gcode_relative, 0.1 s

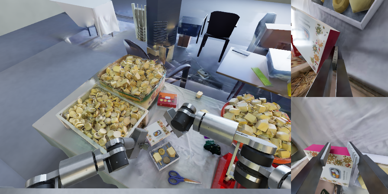R 497 -142 56, 22 13 -97, -82 -50 -26, 33. L 414 1 40, 37 -45 -82, -73 41 -55, 0. Base. Camera 80 -1 812, 67 1 -75, 0 -100 -1

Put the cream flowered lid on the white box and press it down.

T1 G91 G1 X-10.2 Y-3.4 Z10.4 A-0.4 B0.2 C-0.8 S32.7
T2 G91 G1 X-7.8 Y-2.2 Z10.2 A-1.4 B-0.1 C-0.5 S0.0
M100 (base) 0.2 -0.3 0.0
